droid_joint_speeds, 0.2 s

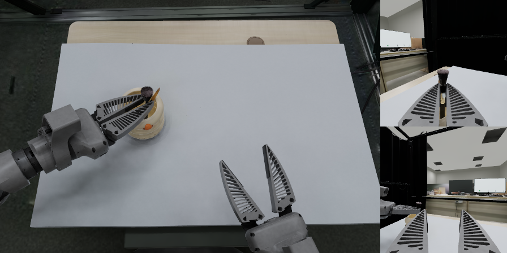R joints -87 -32 -21 -109 11 32 -12, 435 -104 180, 94 33 9, 34 -94 -1, 78. L joints -5 58 111 -77 -72 -44 -21, 581 90 130, 57 -80 -18, -82 -58 0, 12. Camera 268 15 738, 39 -3 -92, -2 -100 2

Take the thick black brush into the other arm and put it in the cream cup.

[0.00, 0.00, 0.00, 0.00, 0.00, 0.00, 0.00, 0.33, 0.05, -0.05, -0.01, 0.09, -0.02, -0.04, -0.02, 1.00]
